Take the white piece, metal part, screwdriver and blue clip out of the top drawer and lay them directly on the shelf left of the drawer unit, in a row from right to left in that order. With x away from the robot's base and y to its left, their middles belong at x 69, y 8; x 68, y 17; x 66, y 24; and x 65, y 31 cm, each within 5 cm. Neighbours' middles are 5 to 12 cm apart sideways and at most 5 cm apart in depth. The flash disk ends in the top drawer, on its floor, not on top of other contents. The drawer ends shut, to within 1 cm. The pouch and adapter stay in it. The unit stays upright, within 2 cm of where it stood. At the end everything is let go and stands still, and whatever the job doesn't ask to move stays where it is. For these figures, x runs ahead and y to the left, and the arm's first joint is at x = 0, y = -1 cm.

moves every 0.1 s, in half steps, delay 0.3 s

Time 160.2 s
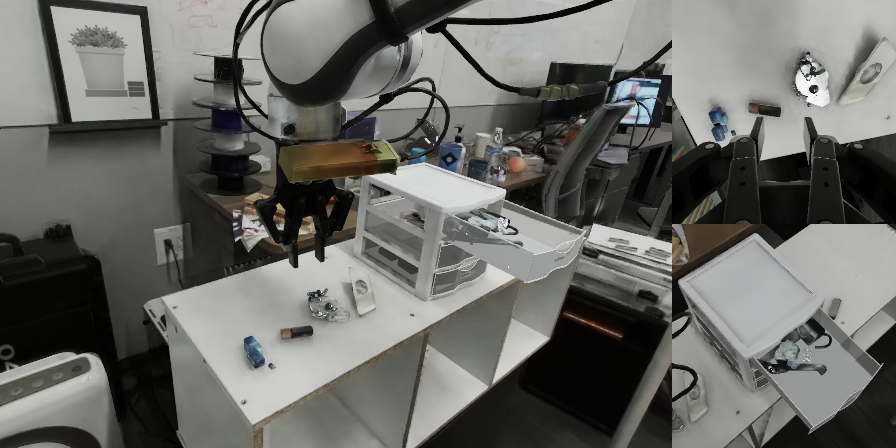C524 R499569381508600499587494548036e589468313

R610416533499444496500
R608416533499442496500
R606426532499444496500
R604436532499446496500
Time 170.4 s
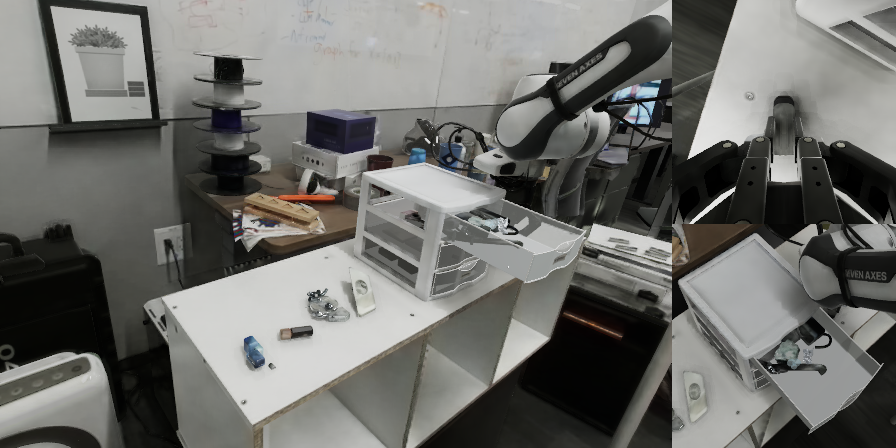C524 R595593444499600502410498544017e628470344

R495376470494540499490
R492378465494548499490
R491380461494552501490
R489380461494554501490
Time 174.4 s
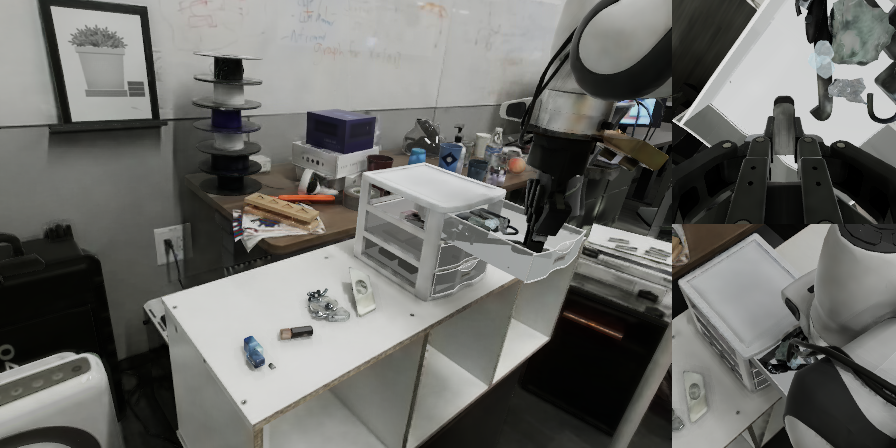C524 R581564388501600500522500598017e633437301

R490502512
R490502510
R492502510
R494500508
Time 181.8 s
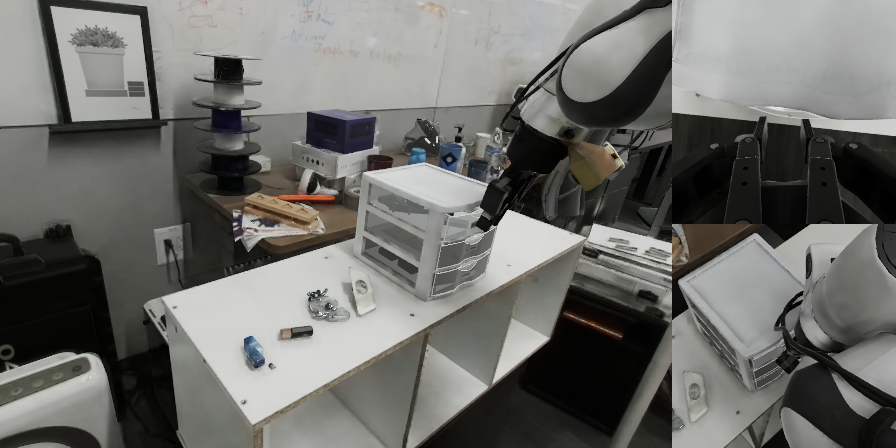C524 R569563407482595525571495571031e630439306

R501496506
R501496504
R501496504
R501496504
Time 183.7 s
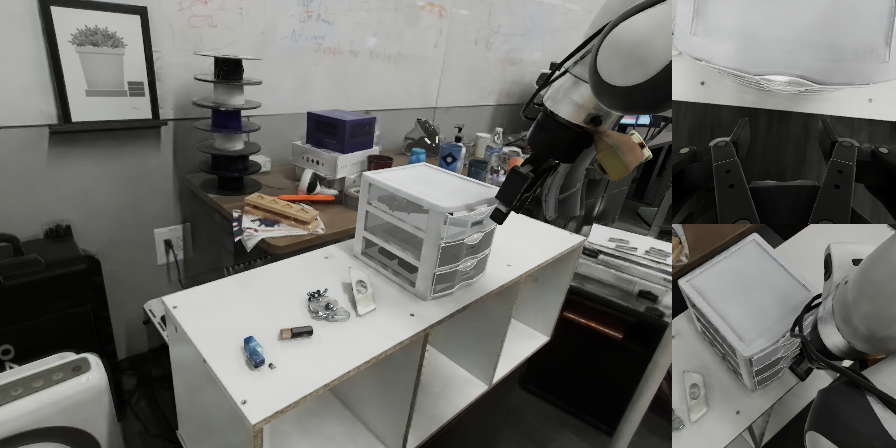C524 R574556402482595527572494570065e636435298

R525506464
R522512470495498497500
R519512473
R519510475
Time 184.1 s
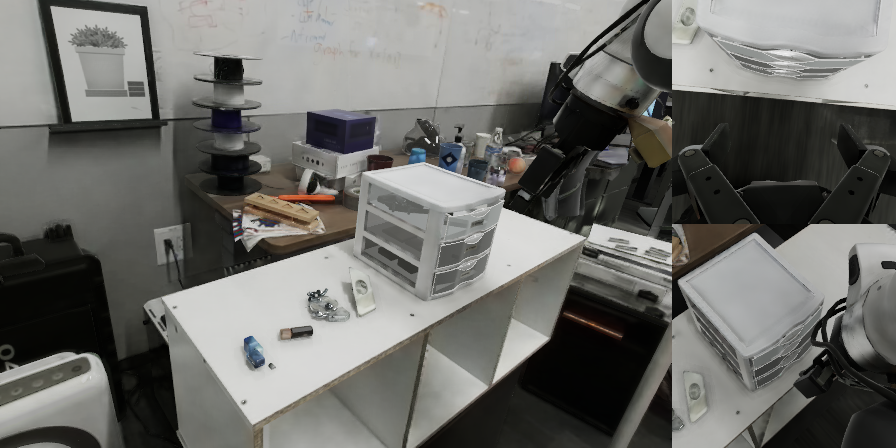C524 R578550396482594527572494569089e641433290

R516506478
R513502485
R508498492
R503498497
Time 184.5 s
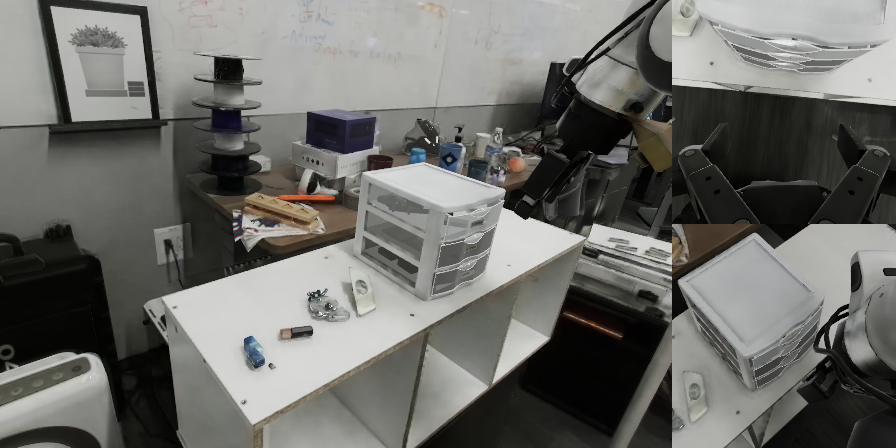C524 R579552394482595526572495570089e641433289

hold
hold
R496502501
R496502501
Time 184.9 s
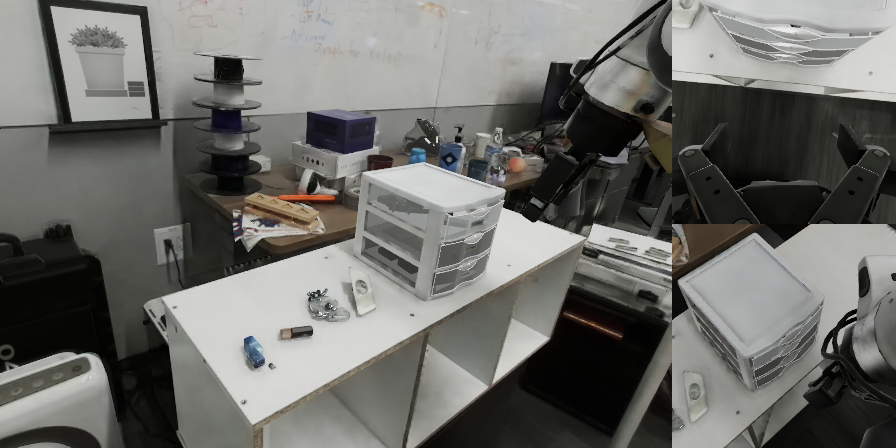C524 R581552392483595525571495570089e642433287

R497502503
R497502503
hold
hold
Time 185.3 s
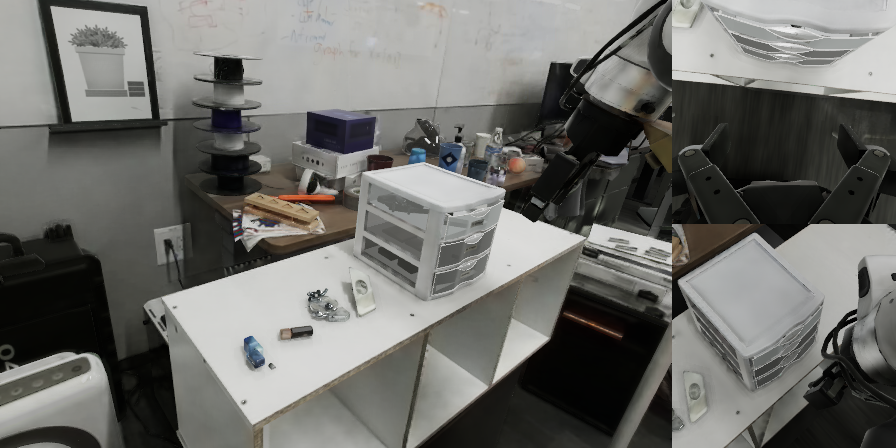C524 R581552392483595525571494570089e642433287

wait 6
R498500502
R499498504
R499498504
hold
hold
hold
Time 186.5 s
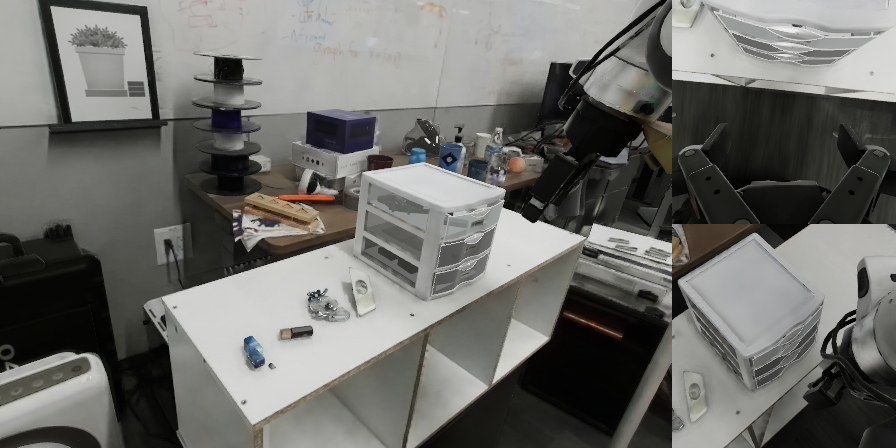C524 R581552392483595525571495570089e642433287

hold
hold
hold
hold
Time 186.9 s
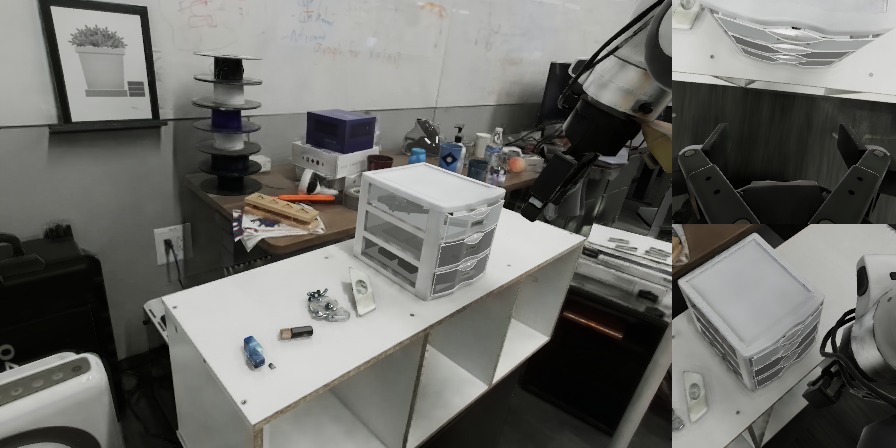C524 R581552393483595525571495570089e642433288

hold
hold
hold
hold
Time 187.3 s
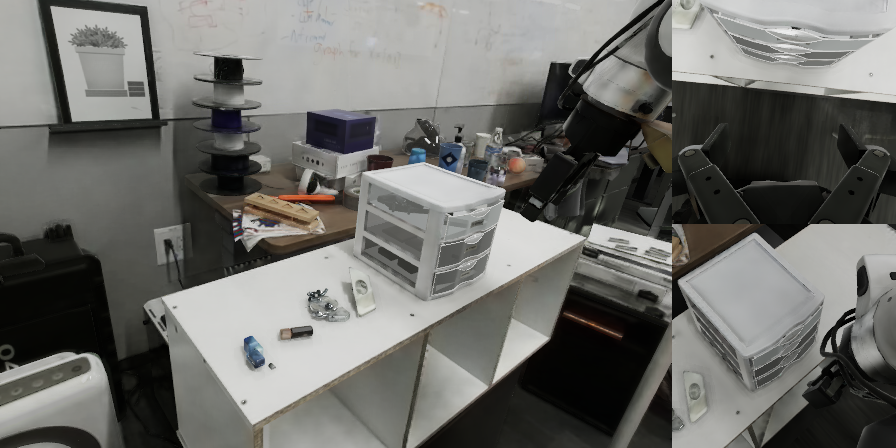C524 R581552393483595525571495570089e642433288

hold
hold
hold
hold
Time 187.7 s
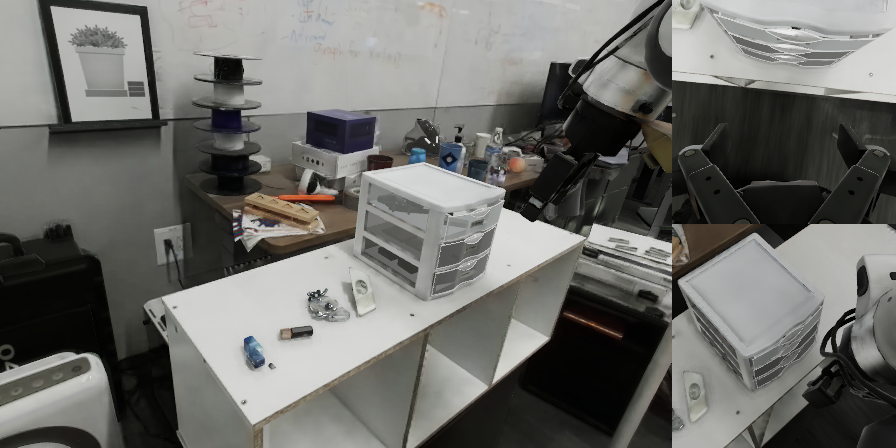C524 R581552393483595525571495570089e642433288

done
